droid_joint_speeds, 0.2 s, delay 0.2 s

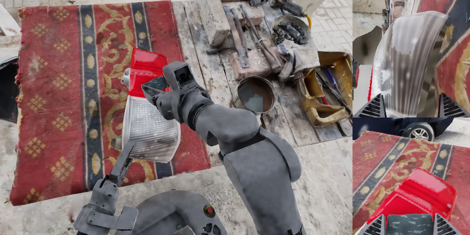R joints -32 13 10 -66 -28 -65 15, 597 -182 182, 77 4 -64, 5 -100 -1, 61. L joints 44 21 48 -46 58 -32 11, 482 -37 70, 65 -73 -22, -14 16 -98, 73. Base. Camera 323 -41 715, 27 -25 -93, -49 -87 9

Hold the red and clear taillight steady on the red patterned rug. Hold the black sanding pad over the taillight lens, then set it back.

[-0.30, -0.08, -0.10, -0.65, -0.12, -0.38, 0.14, 0.54, 0.00, 0.00, 0.00, 0.00, 0.00, 0.00, 0.00, 0.44, 0.000, 0.000, 0.00]
